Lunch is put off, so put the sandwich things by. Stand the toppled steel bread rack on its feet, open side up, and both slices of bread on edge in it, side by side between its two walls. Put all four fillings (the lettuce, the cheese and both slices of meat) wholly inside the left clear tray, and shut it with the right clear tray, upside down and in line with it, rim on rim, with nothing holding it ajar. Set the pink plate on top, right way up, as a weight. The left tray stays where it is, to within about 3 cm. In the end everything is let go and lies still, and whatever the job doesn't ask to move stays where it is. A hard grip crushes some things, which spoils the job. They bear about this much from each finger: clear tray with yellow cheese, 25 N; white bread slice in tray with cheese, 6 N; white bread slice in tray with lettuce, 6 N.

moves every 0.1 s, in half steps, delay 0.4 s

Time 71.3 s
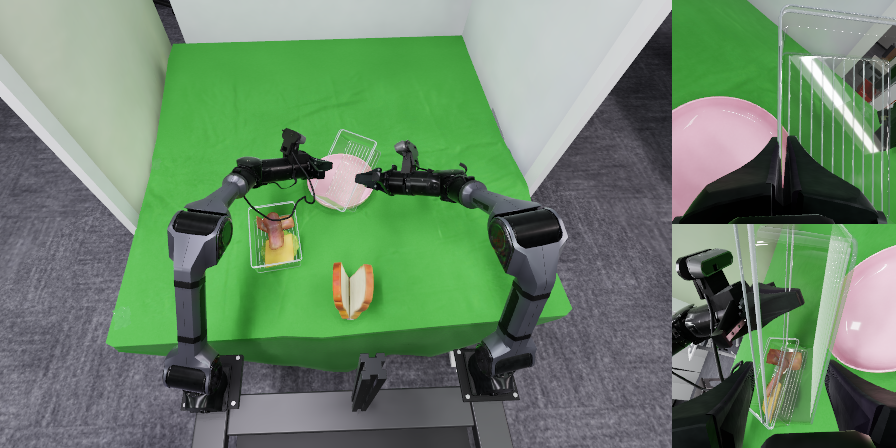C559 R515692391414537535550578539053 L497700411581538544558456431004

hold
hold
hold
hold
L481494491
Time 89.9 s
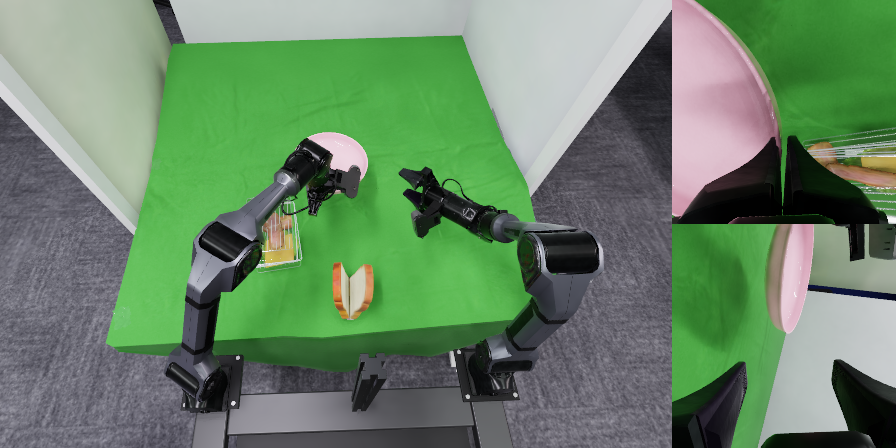C559 R541691389432525568475404510064 L488704385503595532482532407005

L424486422507502495496
L424486422507502495496
L425488424507500495496
L428488425507500495496
L440496437507500495496
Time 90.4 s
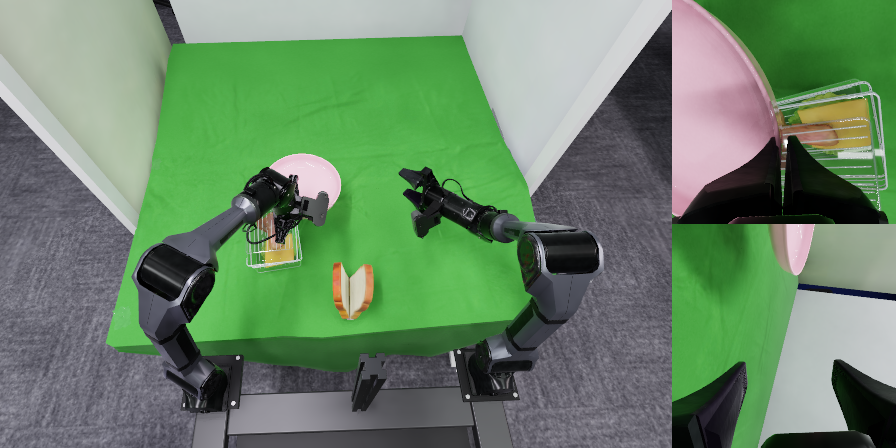C559 R541691389432525568475404510064 L472704368503595531482531407005

L449502448507502495496
L473510473507502495496
L490516491507502495496
L502508505507500495496
L507498510507500495496
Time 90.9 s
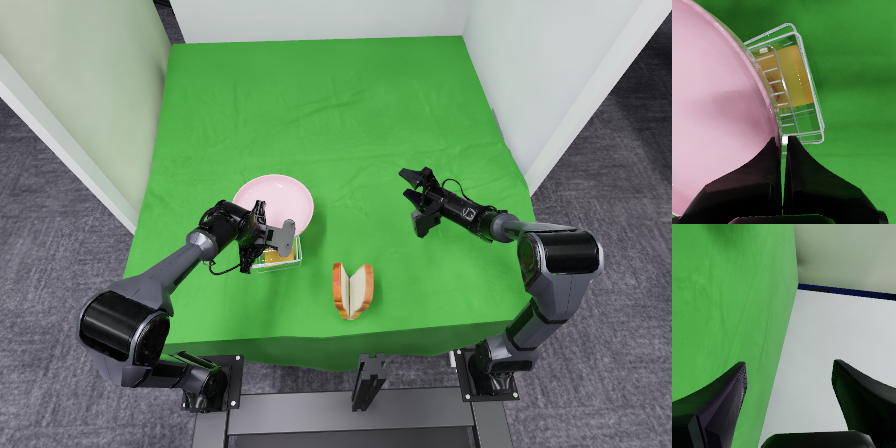C559 R541691389432525568475404510064 L455704350503595532482532407005

L507492512507500495496
L507490510505500496496
L506490508505500496496
L508490508
L506490508
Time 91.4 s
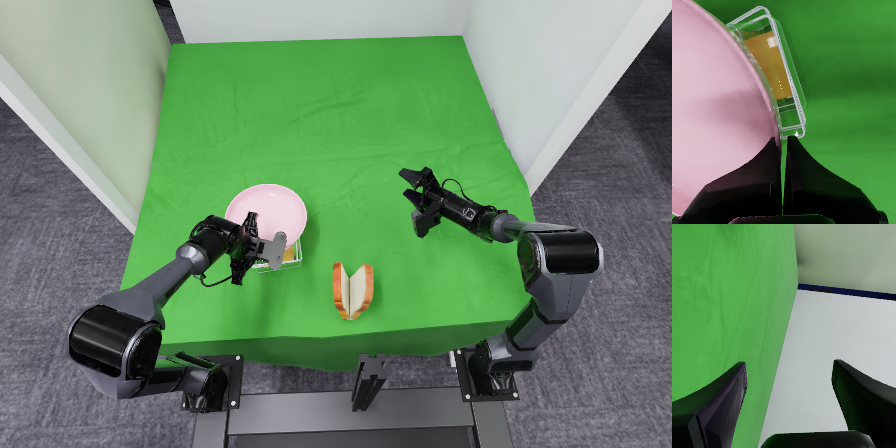C559 R541691389432525568475404510064 L452708347504595532481532407005

L505492507
L502492505
L502494505
L502496504
L502498504
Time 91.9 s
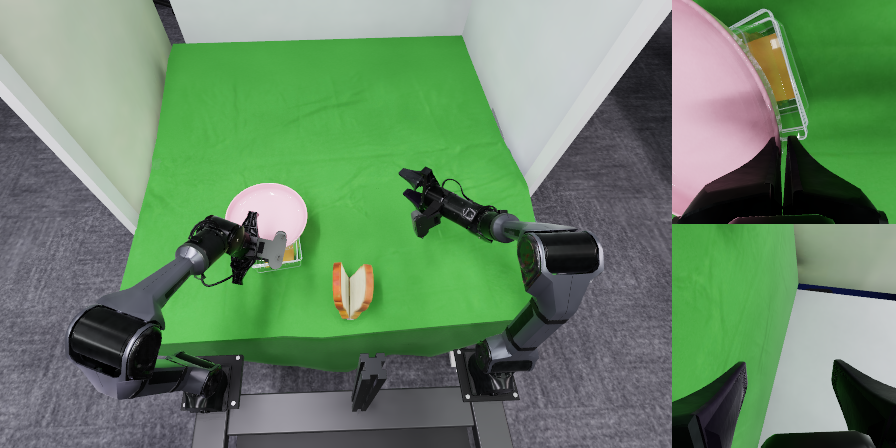C559 R541691389432525568475404510064 L452707347505594533482534408005

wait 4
L500506500
L500510500
L499516498
L498522496
L497528493
L497532493
